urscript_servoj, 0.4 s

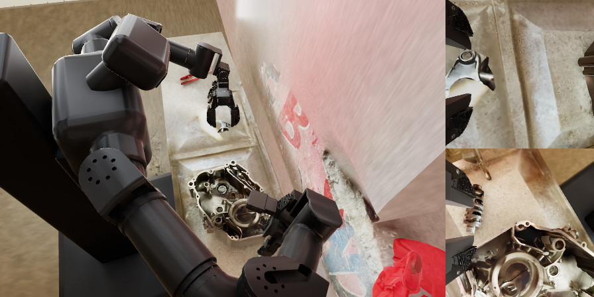R joints -107 -66 132 -107 -3 -18 69, 301 -297 142, -31 6 -95, 57 81 -14, 41. L joints -27 60 -49 -101 -7 11 -69, 354 242 43, -10 -36 -93, -96 27 0, 64. Camera 96 -525 1048, 18 54 -82, 95 -32 0
servoj([-1.8611, -1.1586, 2.3047, -1.8755, -0.0572, -0.3149, 1.2069]) # right
rq_move(129) # right
servoj([-0.4644, 1.0441, -0.8477, -1.7633, -0.1182, 0.1899, -1.2097]) # left
rq_move(58) # left

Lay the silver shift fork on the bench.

servoj([-1.8296, -1.0746, 2.2878, -1.7776, -0.0364, -0.5258, 1.1781]) # right
rq_move(132) # right
servoj([-0.4685, 1.0054, -0.8700, -1.6077, -0.1428, 0.0602, -1.1815]) # left
rq_move(185) # left
